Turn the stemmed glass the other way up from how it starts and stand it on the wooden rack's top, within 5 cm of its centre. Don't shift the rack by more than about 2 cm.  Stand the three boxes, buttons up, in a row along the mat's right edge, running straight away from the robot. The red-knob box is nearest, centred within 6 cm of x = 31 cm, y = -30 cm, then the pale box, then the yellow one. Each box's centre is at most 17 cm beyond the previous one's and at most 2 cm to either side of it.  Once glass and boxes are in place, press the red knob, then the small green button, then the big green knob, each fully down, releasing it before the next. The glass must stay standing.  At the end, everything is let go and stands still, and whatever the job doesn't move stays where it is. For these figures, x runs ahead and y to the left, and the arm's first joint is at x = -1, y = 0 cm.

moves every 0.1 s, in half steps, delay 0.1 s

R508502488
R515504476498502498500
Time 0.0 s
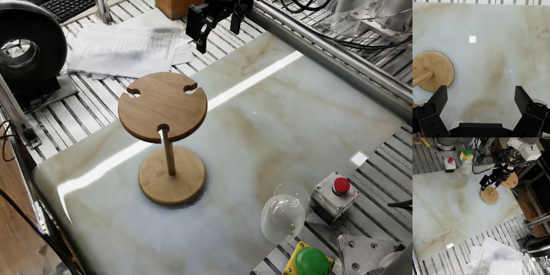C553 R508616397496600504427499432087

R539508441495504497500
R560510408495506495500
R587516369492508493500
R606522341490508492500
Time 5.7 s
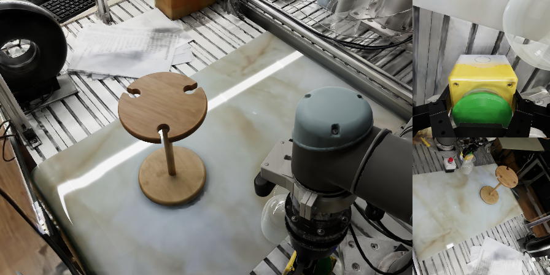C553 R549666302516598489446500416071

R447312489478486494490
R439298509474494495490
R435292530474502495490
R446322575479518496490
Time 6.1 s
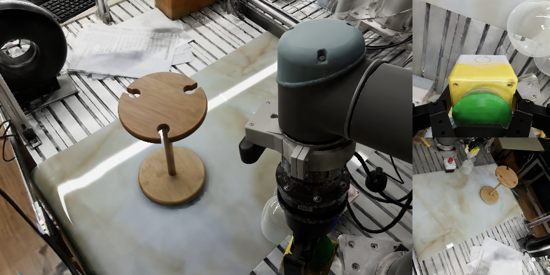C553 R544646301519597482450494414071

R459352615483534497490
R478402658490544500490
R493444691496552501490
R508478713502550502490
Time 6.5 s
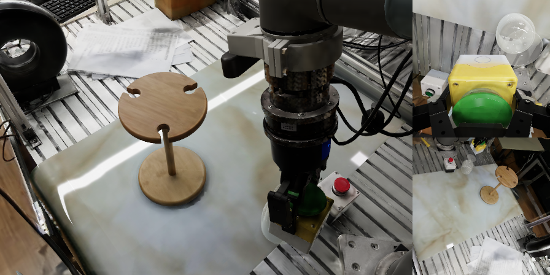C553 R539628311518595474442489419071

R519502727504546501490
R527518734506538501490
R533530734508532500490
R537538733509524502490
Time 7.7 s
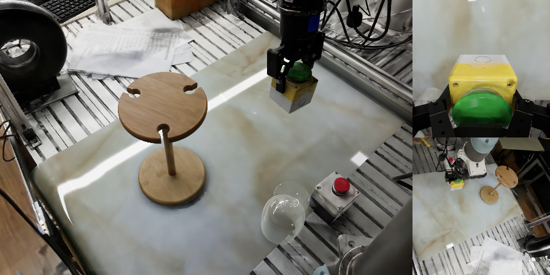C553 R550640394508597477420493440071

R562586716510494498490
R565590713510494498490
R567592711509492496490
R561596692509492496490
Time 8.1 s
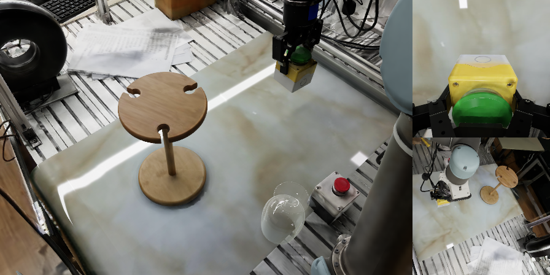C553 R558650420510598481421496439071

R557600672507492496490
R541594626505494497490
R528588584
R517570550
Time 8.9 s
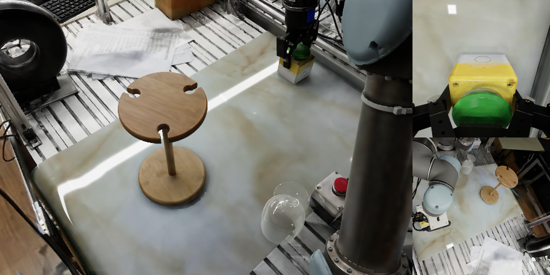C553 R566669445512598485424500436071

R500506500500500500517
R498502500500500500517
R498500500500500500517
R498500500500500500517
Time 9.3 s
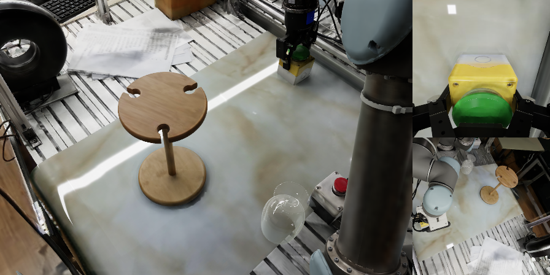C553 R566670445512598485424500436079

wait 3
R500484500
R500468500
R500430498
R500396498
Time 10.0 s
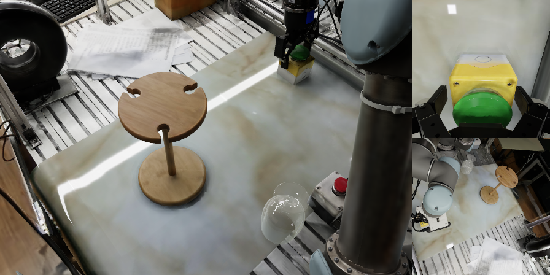C553 R566669445513598485424500436088

R500374482502494502500
R500364463502488502500
R501388418503470504500
R501414379503456504500
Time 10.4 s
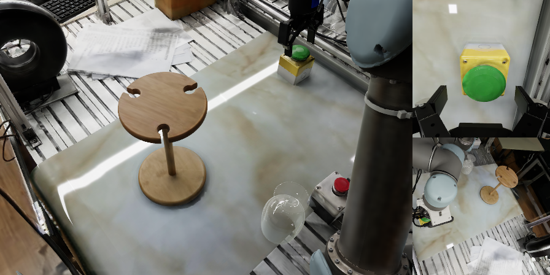C553 R566656443513598485425500434088

R503444338503440504500
R502468307503430504500
R503482291503422504500
R505490278503418504500
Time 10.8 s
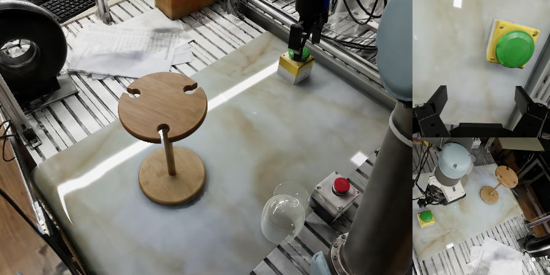C553 R566647426514598489441499419088

R504494274502414502500
R505496272502412502500
R505498270502410500500
R505498270502408500500
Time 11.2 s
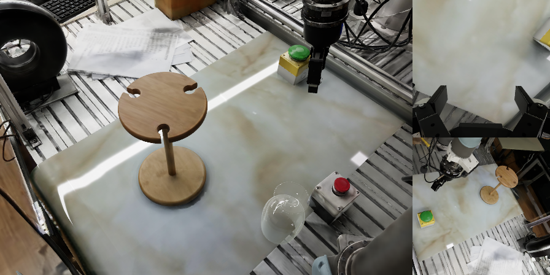C553 R566646399515599495473500404088

R505498270502406498500
R503498272502404498500
R505500272501402496500
R504500274501398496500
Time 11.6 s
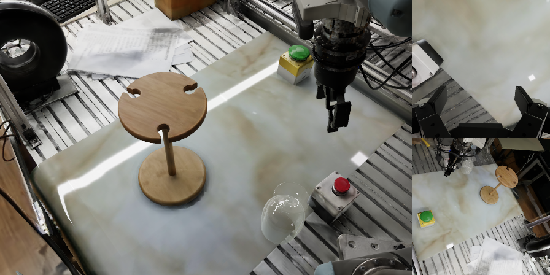C553 R566645375516599501506500400088

R507512298501406496500
R508524325501416496500
R510538373501440496500
R511548416500460498500
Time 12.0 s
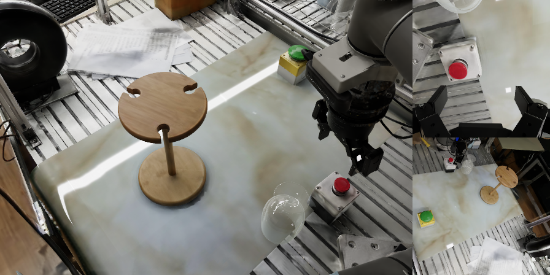C553 R567645347516598509549501413088

R508540451500476498500
R505528474500488498500
R504516489500494500500
R501508496
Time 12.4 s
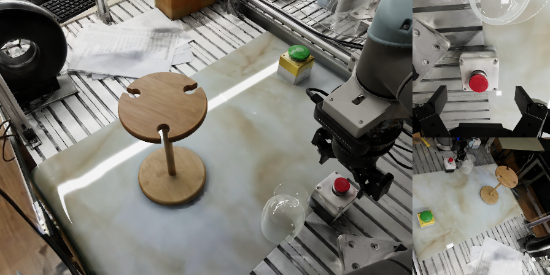C553 R568650339515598511559500419088

R502504498
hold
hold
hold
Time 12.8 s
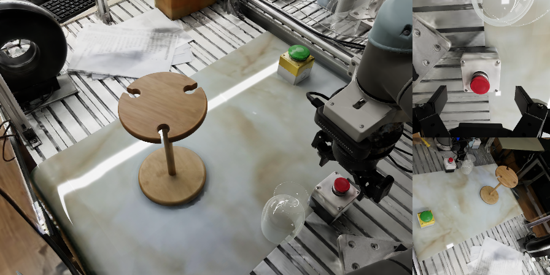C553 R568651339515598511560500420088

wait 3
R502518502
R505536503
R509566506
R512590510
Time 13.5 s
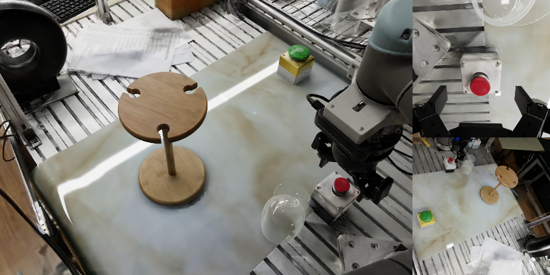C553 R568652339515598511560500420088

R515594511
R515592511
R512578510
R510568508
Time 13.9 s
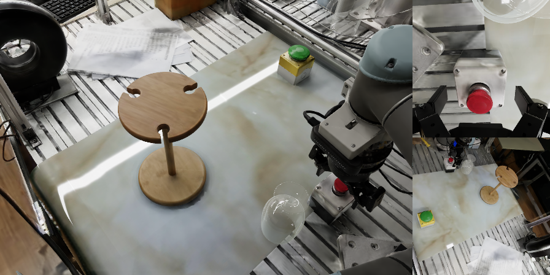C553 R570662340515598511560500420088

R507548505
R504530501
R502518500500500500460
R502508500500500500460
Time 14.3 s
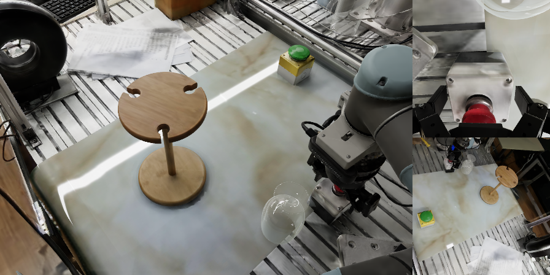C553 R571669341515598511560500420088

R500504500500500500460
hold
R500500500500500500460
R500500500500500500460
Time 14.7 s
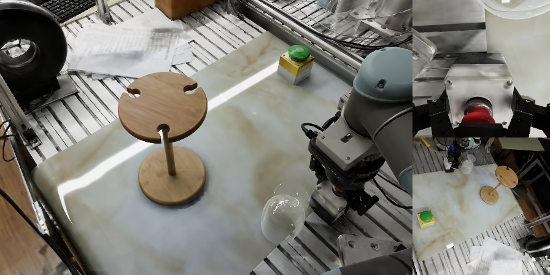C553 R571670341515598511560500420071

R500500500500500500460
R500500500500500500460
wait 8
R500484500
R500468500
R506430509500508500490
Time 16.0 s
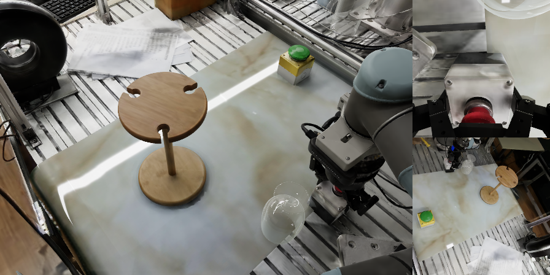C553 R571670341515598511560500420071

R510394518500516500490
R530384553500546500490
R546384582498574502490
R566404621498602502490
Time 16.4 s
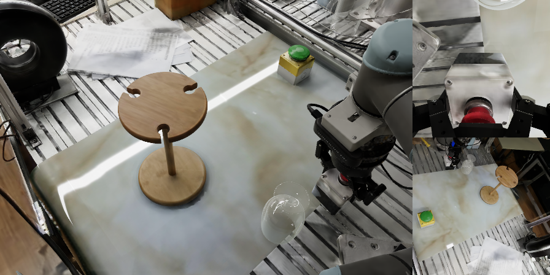C553 R572660343515598510554500416071

R581422651499624504490
R594448674498636502490
R603468691498644502490
R610494702498644500490
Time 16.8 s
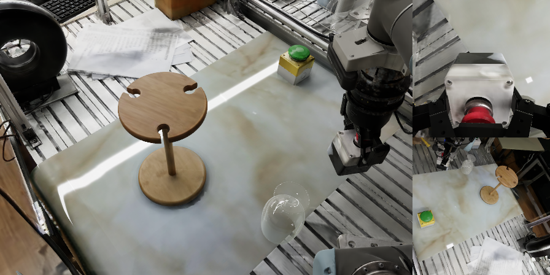C553 R581650360517599502509500400071

R613514707500642498490
R607538698500630498490
R603558687499620496490
R581582651499594496490
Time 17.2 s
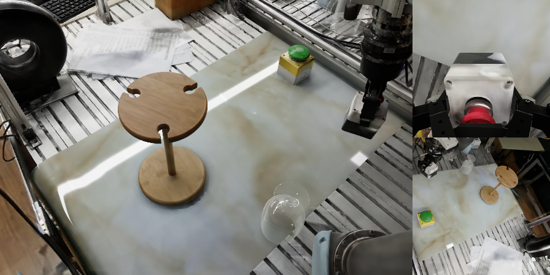C553 R593651384515598491453499412071

R563602615497572496490
R540602575498546498490
R524596544500528498490
R513576524500514500490
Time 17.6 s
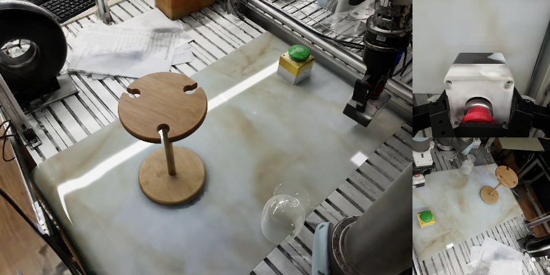C553 R601660398513598486428500431071

R506558511500506500490
R503538505
R500522502
R500512500500502500517
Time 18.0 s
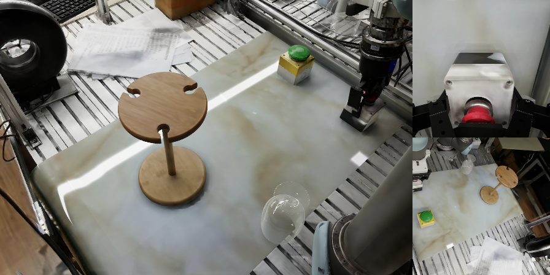C553 R603669401512598486424500435071

R500506500500500500517
R500502500500500500517
R500500500500500500517
R500500500500500500517
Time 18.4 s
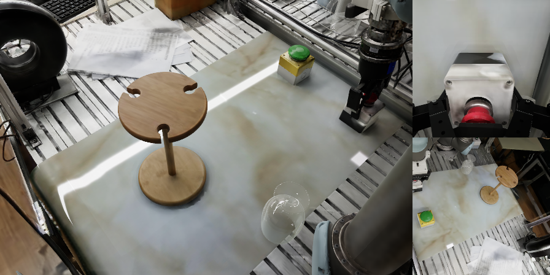C553 R603670401512598486424500436079

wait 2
R500484500
R498468500
R486430491498498498500
R472394485
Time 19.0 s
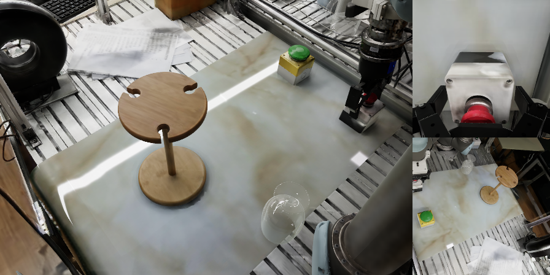C553 R603669401512598485424500436088

R437384462492492493500
R406384442490488490500
R372394417487480486500
R348404399486476482500
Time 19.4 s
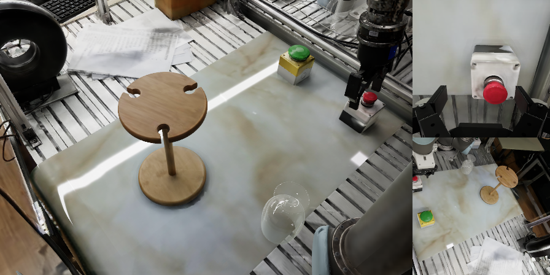C553 R596657397514597483425499434088

R336410383485470477500
R331416374484466473500
R332420364485462466500
R337422356486458462500
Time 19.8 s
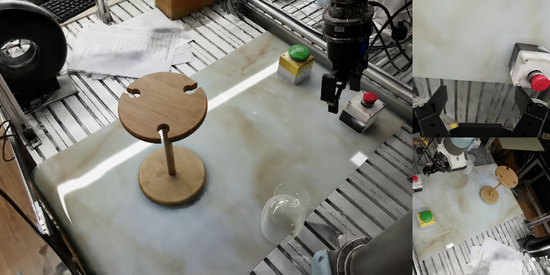C553 R577646384525594479433501425088

R349430344491460459500
R361436333495462458500
R374448318503474465500
R384456306509484474500
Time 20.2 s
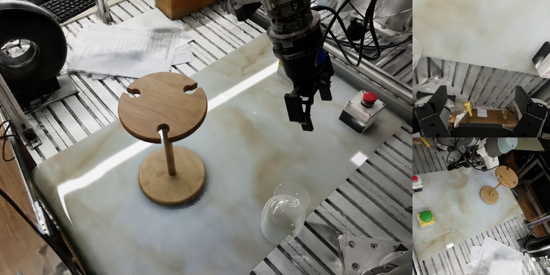C553 R558638366543588480447506415088

R396468295512498487500
R406474287514508499500
R415484281514518509500
R424490275513526516500
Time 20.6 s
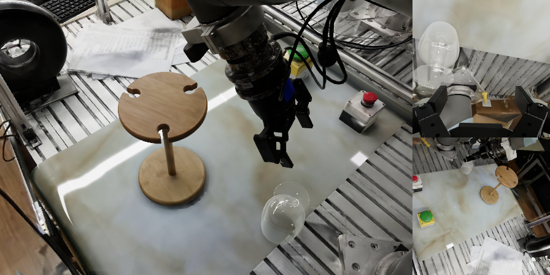C553 R544633342550585485450514414088

R438500272513530522500
R447508268513534524500
R465518266512534526500
R479528265512534528500
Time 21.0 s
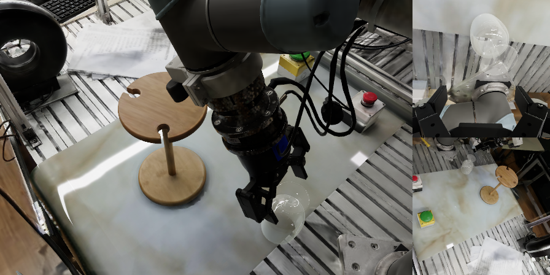C553 R536633315541590484440514422088

R498538267512532528500
R511546269510528529500
R528554273508522529500
R539560277506518529500
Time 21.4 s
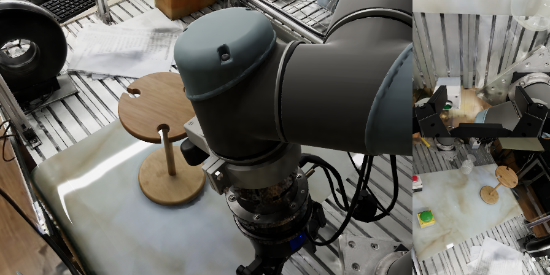C553 R534637287529595485428511431088

R549562296503512526500
R553562313501508524500
R546560358500504518500
R537556396499500515500
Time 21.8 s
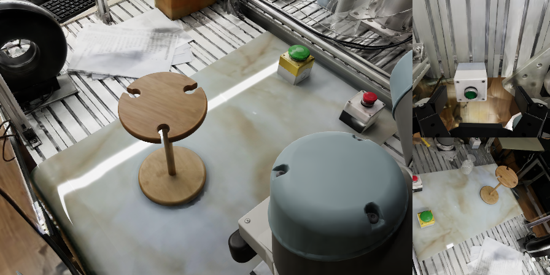C553 R538644265518597486424505436088

R525542435500500508500
R515528464
R508514482
R504506491
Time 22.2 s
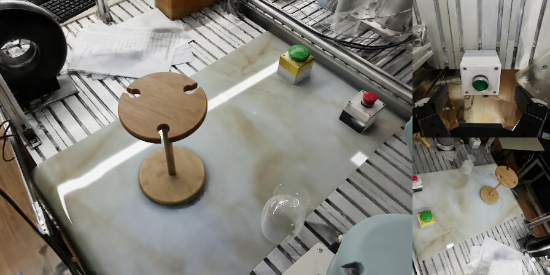C553 R542650253513598485423500436088

R501502496
hold
hold
hold
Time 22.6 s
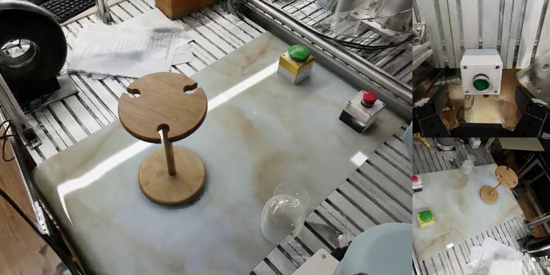C553 R543651252512598485423500436088

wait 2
R504518497
R505536495
R511566492
R514590487
R514594487
R514592487
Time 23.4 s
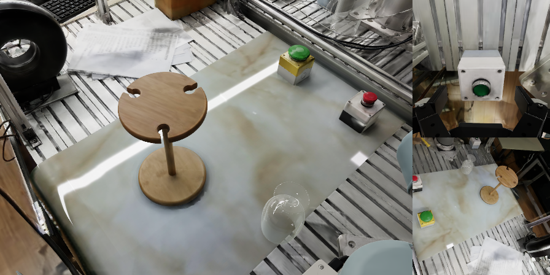C553 R544656251512598485423500436088

R512580489
R510568490
R507548492
R505530495
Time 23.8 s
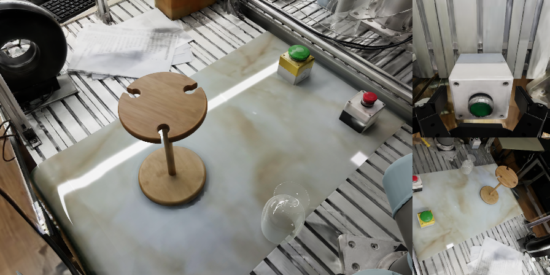C553 R545667249512598485423500436088

R502518498500500500460
R502508500500500500460
R500504500500500500460
hold
